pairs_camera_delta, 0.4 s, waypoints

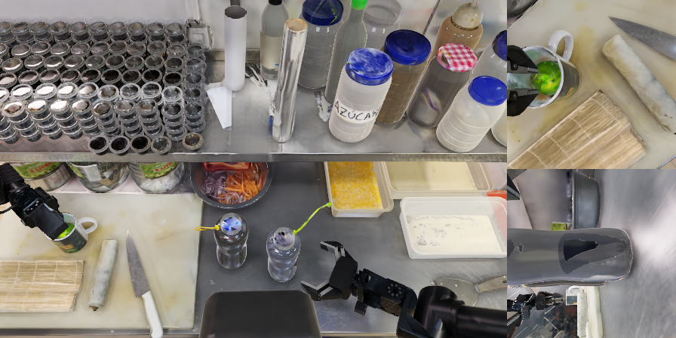R 130 228 939, -85 -28 46, -50 72 -48, 107. L -521 142 993, -1 52 85, -64 65 -41, 18. Camera 1053, 0 -56 -83

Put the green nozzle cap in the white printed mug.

R: position x=+0 y=+0 z=+0 rotation rx=+0.1 ry=+0.1 rz=+0.0 | L: position x=+2 y=-34 z=-72 rotation rx=+1.2 ry=+0.5 rz=-0.5 grip=+23
